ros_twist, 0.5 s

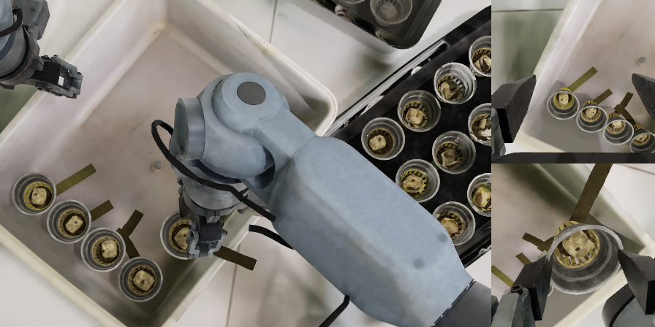R 254 7 181, -33 12 -94, -82 -53 22, 54. L 348 243 215, 4 1 -100, 25 -97 0, 77. Camera 191 -98 1189, 17 7 -98, 39 -92 0

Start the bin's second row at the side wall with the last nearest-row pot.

right_twist: {linear: {x: -0.006, y: 0.016, z: -0.006}, angular: {x: -0.02, y: 0.00, z: -0.01}}
right_gripper: {position: 0.044}
left_twist: {linear: {x: 0.000, y: 0.000, z: 0.000}, angular: {x: 0.00, y: 0.00, z: 0.00}}
left_gripper: {position: 0.076}
